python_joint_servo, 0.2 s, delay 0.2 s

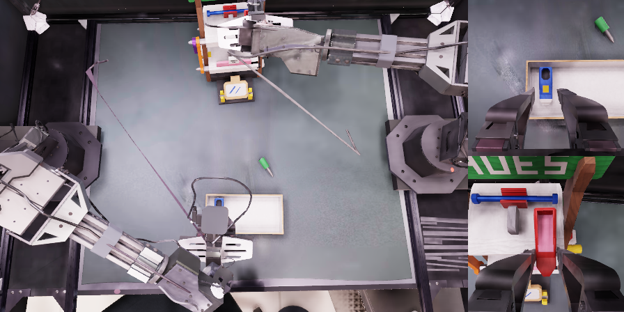R joints -15 22 -11 -39 70 82, 255 -17 180, 61 3 -79, 7 -100 1, 22. L joints -35 34 -9 28 86 -133, -158 67 79, 58 -2 -81, -4 -100 0, 27. Camera -160 30 802, 21 0 -98, -2 -100 0
right.servo_j([-0.259, 0.391, -0.184, -0.684, 1.221, 1.438])
right.gripper.move(0.022)
left.servo_j([-0.618, 0.602, -0.152, 0.494, 1.495, -2.322])
left.gripper.move(0.027)

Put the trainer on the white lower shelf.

right.servo_j([-0.257, 0.388, -0.194, -0.680, 1.214, 1.436])
right.gripper.move(0.000)
